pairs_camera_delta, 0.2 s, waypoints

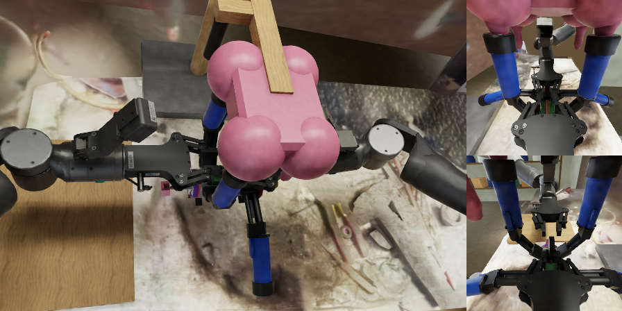R 0 24 641, -99 13 -7, -15 -90 41, 18. L -32 9 603, 93 0 36, 16 90 -41, 23. Camera 707, 28 -44 -85

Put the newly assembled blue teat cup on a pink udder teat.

R: position x=+0 y=+0 z=+0 grip=-18 | L: position x=+21 y=+2 z=+6 rotation rx=-0.4 ry=+0.2 rz=+0.3 grip=-1
